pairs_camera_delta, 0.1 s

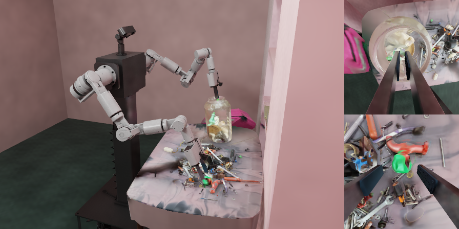R 171 317 1623, 39 90 18, -34 32 -89, 67. L 313 -120 2109, 21 96 19, -36 26 -90, 9. Camera 919, 0 -94 -34

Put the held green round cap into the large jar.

R: position x=+1 y=+1 z=-1 rotation rx=+0.0 ry=-0.4 rz=-0.2 grip=+1 | L: position x=+1 y=+7 z=+2 rotation rx=-0.2 ry=-0.3 rz=-0.1 grip=-6
